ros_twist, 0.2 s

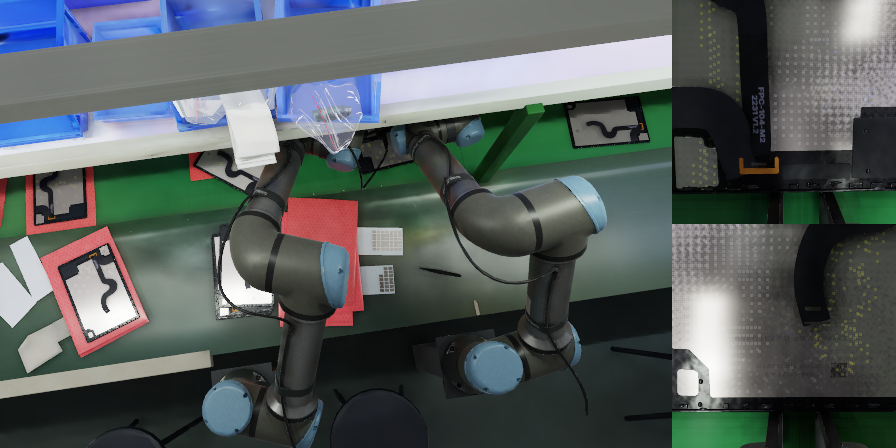R 678 -334 0, -2 -1 -100, 99 10 -2, 21. L 652 -76 1, -3 0 -100, -99 -10 3, 23. Camera 114 41 1422, 22 -3 -97, -14 -99 0

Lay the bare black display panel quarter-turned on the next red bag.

right_twist: {linear: {x: -0.003, y: 0.004, z: 0.014}, angular: {x: 0.00, y: 0.00, z: 0.00}}
right_gripper: {position: 0.022}
left_twist: {linear: {x: -0.001, y: -0.004, z: 0.014}, angular: {x: 0.00, y: 0.00, z: 0.00}}
left_gripper: {position: 0.023}
